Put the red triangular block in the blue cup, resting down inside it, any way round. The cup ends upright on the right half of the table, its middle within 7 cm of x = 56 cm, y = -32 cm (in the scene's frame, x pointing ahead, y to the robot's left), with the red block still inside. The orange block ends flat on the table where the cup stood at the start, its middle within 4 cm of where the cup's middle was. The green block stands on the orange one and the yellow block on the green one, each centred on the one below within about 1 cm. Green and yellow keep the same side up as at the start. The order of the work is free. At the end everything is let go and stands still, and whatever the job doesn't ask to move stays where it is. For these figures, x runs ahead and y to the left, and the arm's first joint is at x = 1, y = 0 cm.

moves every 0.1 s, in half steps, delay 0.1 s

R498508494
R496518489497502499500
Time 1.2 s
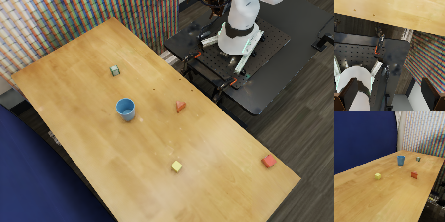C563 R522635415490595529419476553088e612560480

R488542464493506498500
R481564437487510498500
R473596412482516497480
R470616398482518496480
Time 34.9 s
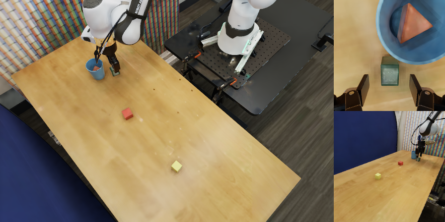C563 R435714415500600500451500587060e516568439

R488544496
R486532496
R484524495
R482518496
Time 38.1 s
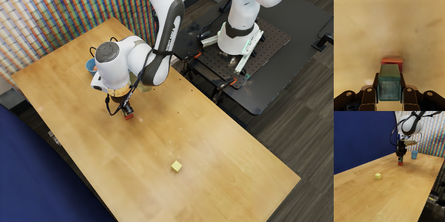C563 R453710357500600499448501586027e523570417

R498496507
R498496507
R501498508
R501498508
R502498506
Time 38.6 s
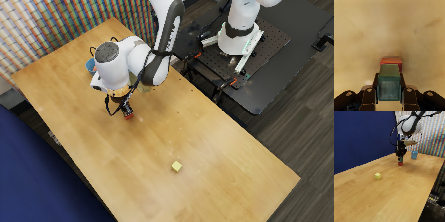C563 R453710358500600500450500587027e523570417

R501498504
hold
hold
hold
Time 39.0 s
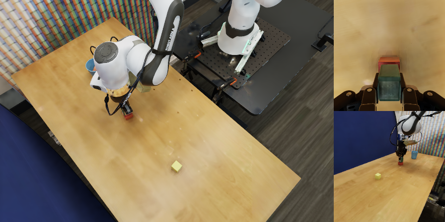C563 R453710358500600501451500587027e522570417

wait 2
R499504496
R496508495
R496508495
R498508494
R499506496
R499504496
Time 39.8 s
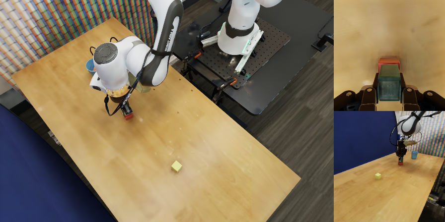C563 R453711358500600501451500587027e522570417

R499504496
R499502496
R499506498498498501530
R499508498498498501530
R499506498498498501530
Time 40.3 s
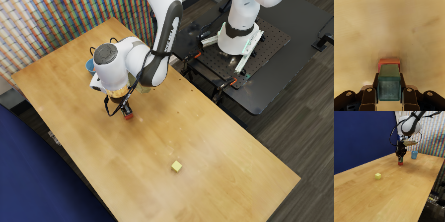C563 R453711358500600501451500587031e522571417

R499504498498500501522
R497502497498500501513
R497502497498500501505
R497486499
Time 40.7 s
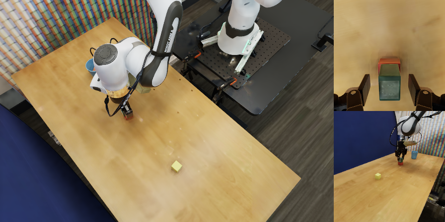C563 R453711358501600501451500587057e522571417

R499470498
R506442492498498501500
R515418489
R549422463502490499500
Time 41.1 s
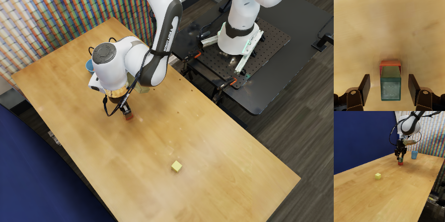C563 R452707356500600500450500587057e523570417

R578436438502486499500
R609466411502482499506
R630490396502478499506
R637508391504478499505
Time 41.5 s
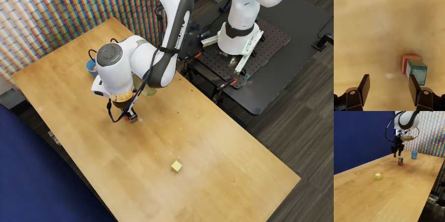C563 R463701342500600499443501582063e528567415

R635516392504478501500
R626524391503478501500
R621532388503478501500
R614538382503478501500
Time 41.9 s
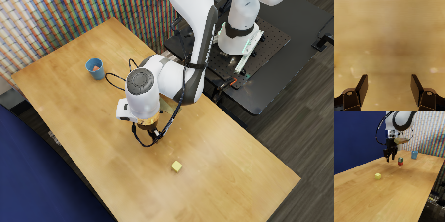C563 R484703324501600500433501574063e532568407

R611542377501478502500
R597544387501480502500
R583542401501482502500
R550538435503488501500
